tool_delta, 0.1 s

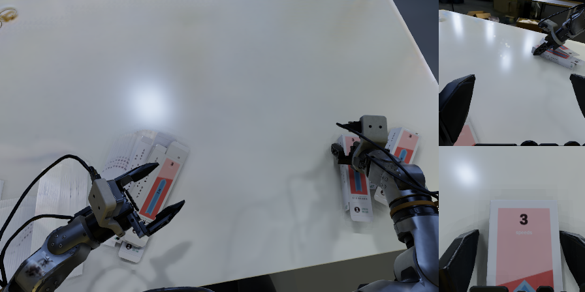R 308 642 280, 4 80 60, 100 1 -7, 70. L -92 486 144, 81 8 58, 59 -10 -80, 81. Camera 653, 0 91 41, 100 0 0

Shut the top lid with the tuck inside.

R501499497500500501501 L500500500500500500501
